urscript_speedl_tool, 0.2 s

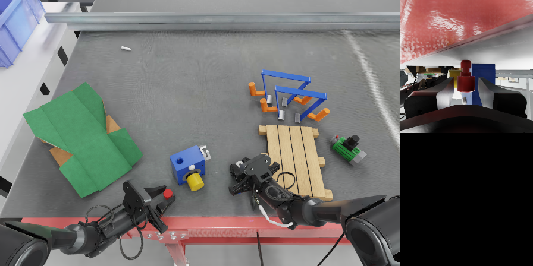R 120 704 368, -45 43 78, -87 -1 -50, 25. L -99 710 277, 69 35 63, -67 1 74, 37. Camera 746, 0 82 57, 100 1 0

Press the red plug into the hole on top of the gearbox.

speedl(in_tool([0.000, 0.000, 0.001, 0.00, 0.00, 0.01]), a=5) # right
rq_move(255) # right
speedl(in_tool([0.000, -0.002, 0.001, 0.00, 0.00, 0.00]), a=5) # left
rq_move(146) # left
